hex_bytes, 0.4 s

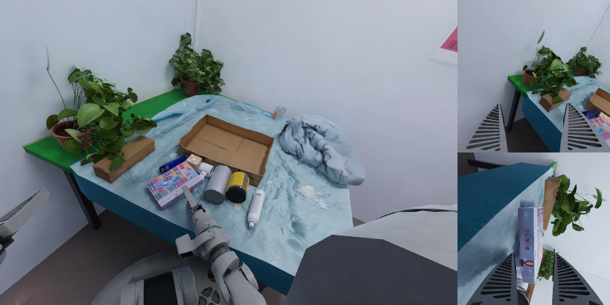R -36 574 433, -48 18 86, -31 -95 2, 74. L -366 392 215, -34 35 87, 85 -28 45, 119. Base. Head -24 41. Camera 632, 13 61 78, 98 -20 0

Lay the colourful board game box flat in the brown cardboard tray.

7FF80A9DF8008008005FE800800800800800800030800800800800800
